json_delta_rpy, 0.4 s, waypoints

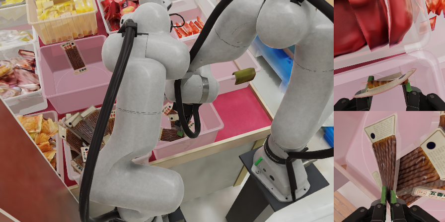R 272 -14 65, -22 28 -93, 51 -78 -35, 9. L 719 -111 189, 29 -23 -93, -30 -94 14, 50. Camera -283 304 1113, 53 -24 -82, -41 -91 0

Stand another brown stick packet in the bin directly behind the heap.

{"right": {"position": {"x": 0.6, "y": -0.5, "z": -2.7}, "rotation": {"roll": -0.1, "pitch": -0.9, "yaw": 0.1}, "grip": 0.00}, "left": {"position": {"x": -1.6, "y": 0.6, "z": 0.4}, "rotation": {"roll": -0.3, "pitch": -0.4, "yaw": -0.1}, "grip": 0.74}}
